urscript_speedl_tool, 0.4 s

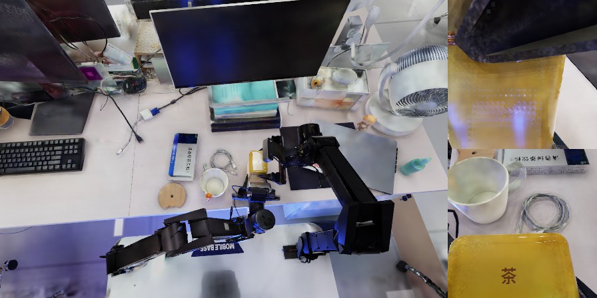R 111 768 284, -81 58 4, 7 3 100, 87. L 99 849 258, 5 12 99, 100 2 -5, 59. Camera 890, -2 91 40, 100 2 0

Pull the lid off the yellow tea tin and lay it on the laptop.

speedl(in_tool([0.000, 0.002, 0.000, 0.01, 0.00, 0.00]), a=5) # right
rq_move(1) # right
speedl(in_tool([0.002, -0.001, -0.001, 0.00, 0.00, 0.00]), a=5) # left
rq_move(138) # left
